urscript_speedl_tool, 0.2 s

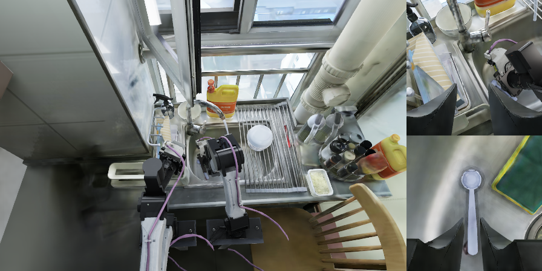R -3 1119 454, -35 79 51, 89 11 45, 18. L -101 763 364, 33 25 91, 91 17 -37, 35. Camera 982, 0 87 50, 100 0 0

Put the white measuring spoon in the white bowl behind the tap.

speedl(in_tool([-0.004, -0.002, 0.026, 0.01, 0.01, 0.04]), a=5) # right
rq_move(187) # right
speedl(in_tool([-0.004, -0.004, 0.001, 0.02, -0.02, -0.01]), a=5) # left
rq_move(153) # left
